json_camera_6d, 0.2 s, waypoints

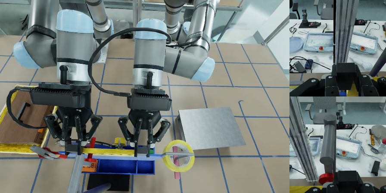R -180 135 348, -7 99 11, -100 -6 -7, 27. L -7 145 359, -8 99 10, -99 -7 -7, 27. Camera 813, 5 -48 -87
{"right": {"position": [-0.180, 0.135, 0.348], "rotation": [0.060, 0.112, -0.992, -0.996, -0.063, -0.067], "gripper": 0.027}, "left": {"position": [-0.007, 0.145, 0.359], "rotation": [0.065, 0.102, -0.993, -0.995, -0.070, -0.072], "gripper": 0.027}}

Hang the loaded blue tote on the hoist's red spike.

{"right": {"position": [-0.180, 0.135, 0.347], "rotation": [0.061, 0.109, -0.992, -0.996, -0.065, -0.068], "gripper": 0.000}, "left": {"position": [-0.007, 0.145, 0.360], "rotation": [0.073, 0.100, -0.992, -0.994, -0.070, -0.080], "gripper": 0.000}}
